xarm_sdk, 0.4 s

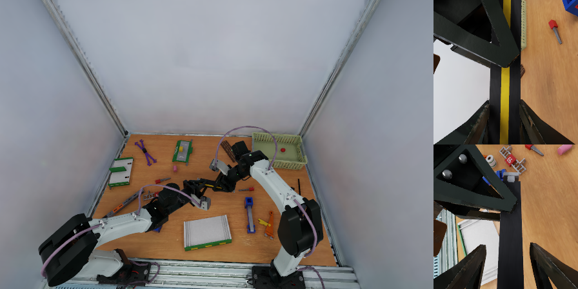R 301 -52 188, -10 68 -72, 91 -23 -34, 46. L 310 -1 182, 67 -70 -25, -35 -1 -94, 27. Camera -51 -64 895, 63 2 -77, 3 -100 0
right.set_servo_cartesian([301.3, -52.2, 188.4, -154.7, -37.0, 59.9])
right.set_gripper_position(423)
left.set_servo_cartesian([309.8, -1.3, 182.4, -104.9, -14.4, -132.1])
left.set_gripper_position(245)

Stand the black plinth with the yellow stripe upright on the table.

right.set_servo_cartesian([303.9, -50.6, 185.9, -155.8, -36.6, 59.1])
right.set_gripper_position(422)
left.set_servo_cartesian([309.2, -0.8, 182.2, -105.1, -14.4, -132.1])
left.set_gripper_position(0)
